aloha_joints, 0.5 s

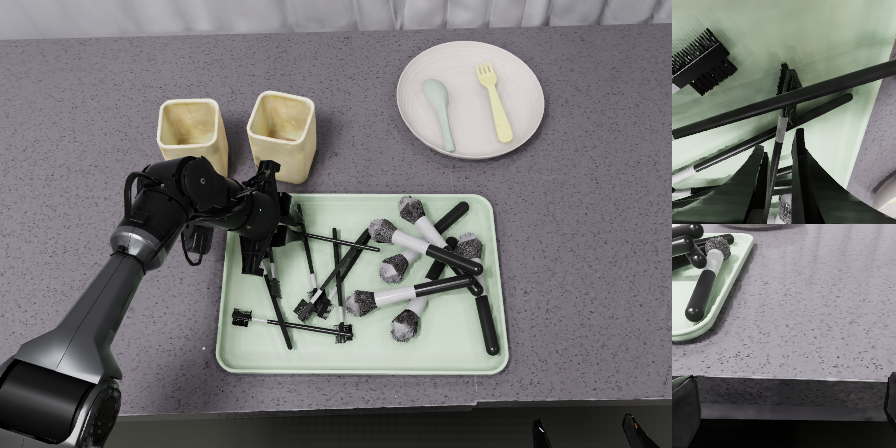R joints 4 0 2 2 22 2, 177 -280 35, 94 7 -33, 6 -100 -3, 100. L joints -17 116 -99 -30 60 -82, 438 68 44, 20 -49 -85, 94 -14 31, 17. Camera 8 -2 857, 47 1 -88, 1 -100 -1
[-0.288, 2.020, -1.731, -0.517, 1.043, -1.433, 0.17, 0.075, 0.001, 0.032, 0.029, 0.379, 0.031, 1.00]

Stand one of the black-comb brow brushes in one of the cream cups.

[-0.293, 2.048, -1.707, -0.526, 0.994, -1.402, 0.17, 0.075, 0.001, 0.032, 0.029, 0.379, 0.031, 1.00]
